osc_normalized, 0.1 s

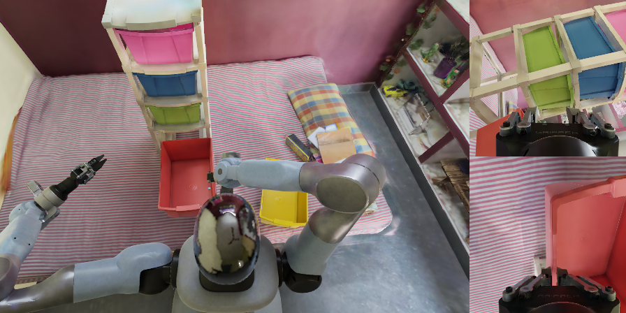R 359 52 360, 38 22 -90, -9 98 20, 8. L 397 474 454, 76 -65 0, -17 -20 97, 43. Camera -111 -1 1313, 52 -3 -86, -1 -100 2

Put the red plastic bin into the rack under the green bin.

[0.007, 0.047, 0.001, 0.001, 0.002, -0.018, 1.00, 0.000, 0.000, 0.000, 0.000, 0.000, 0.000, 0.16]
